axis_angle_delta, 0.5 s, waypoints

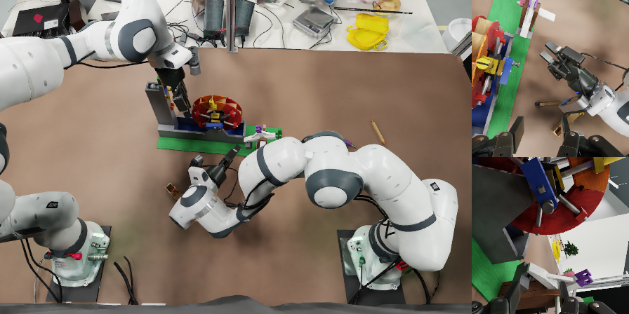R 321 -19 123, 83 -54 -15, 0 -26 97, 47. L 365 142 323, -30 -26 -92, -93 -15 34, 48. Camera -186 -5 1092, 45 -1 -90, 1 -100 2

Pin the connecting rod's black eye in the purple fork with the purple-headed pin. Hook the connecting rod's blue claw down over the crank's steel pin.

right position: 0.1 -6.0 6.0; rotation: 0.82 0.53 -0.22 10.2; gripper: 4.7
left position: -6.0 2.9 -5.0; rotation: 0.37 -0.59 -0.72 18.4; gripper: 4.8
